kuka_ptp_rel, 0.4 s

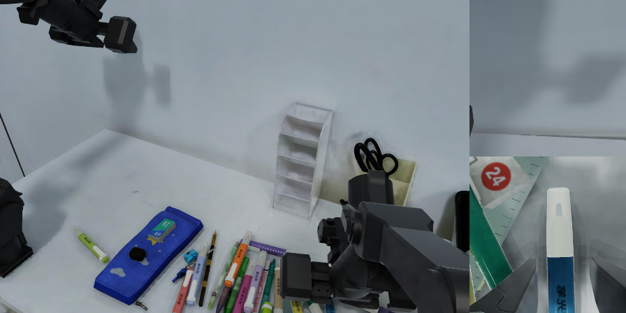R joints 17 55 23 -38 -7 -5, 173 -234 27, 29 22 -93, 40 -91 -9, 25. L joints 0 70 75 -43 1 -1, 358 311 290, 78 -1 -63, 0 -100 2, 86. Camera -221 -263 536, 74 38 -56, 45 -89 0

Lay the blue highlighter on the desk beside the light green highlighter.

R: PTP_REL {A1 0.20, A2 2.19, A3 -1.40, A4 3.73, A5 -0.11, A6 -0.05}
R: GRIP(4.5)
